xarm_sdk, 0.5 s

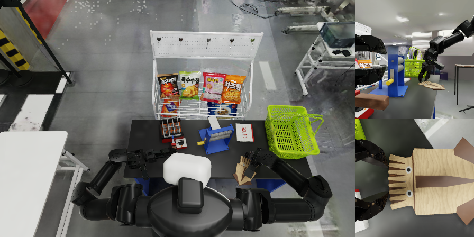R 392 -439 7, 31 -17 -94, 49 87 1, 58. L 353 71 198, 26 -97 0, 0 0 -100, 24. Camera -124 31 1322, 53 2 -85, 3 -100 -1
right.set_servo_cartesian([392.4, -439.0, 6.8, 179.7, 20.6, 150.5])
right.set_gripper_position(522)
left.set_servo_cartesian([353.5, 71.1, 198.0, -89.8, 0.2, -164.8])
left.set_gripper_position(220)

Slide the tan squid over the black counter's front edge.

right.set_servo_cartesian([387.2, -437.4, 9.6, 179.9, 20.2, 150.7])
right.set_gripper_position(510)
left.set_servo_cartesian([353.4, 71.2, 197.9, -89.8, 0.2, -164.9])
left.set_gripper_position(221)
